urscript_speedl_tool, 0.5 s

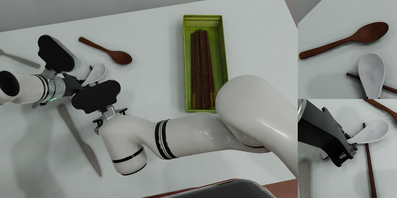R -103 769 270, -20 86 46, 92 0 39, 6. L -180 766 354, 28 86 43, 73 10 -68, 17. Camera 781, 0 92 38, 100 0 0

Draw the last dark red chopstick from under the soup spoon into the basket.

speedl(in_tool([-0.032, -0.001, -0.022, 0.00, 0.01, -0.01]), a=5) # right
rq_move(255) # right
speedl(in_tool([0.000, 0.000, 0.000, 0.00, 0.00, 0.00]), a=5) # left
rq_move(198) # left
